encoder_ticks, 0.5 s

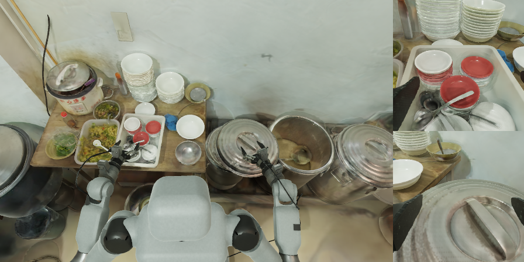R joints -102 53 75 129 45 -30 -27, 431 -336 186, 90 31 -31, 34 -94 4, 93. L joints 92 -54 -59 -139 -59 41 -3, 450 280 190, 91 -24 -34, -20 -97 14, 100. Camera -97 -25 1246, 50 -3 -87, -2 -100 3
890,2648,2898,3521,2561,1702,1743,93,3091,1430,1372,469,1381,2514,2016,100

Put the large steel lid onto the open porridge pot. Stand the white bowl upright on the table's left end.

876,2390,2895,3333,2622,1720,1602,64,2532,1472,1896,540,730,2434,1163,100
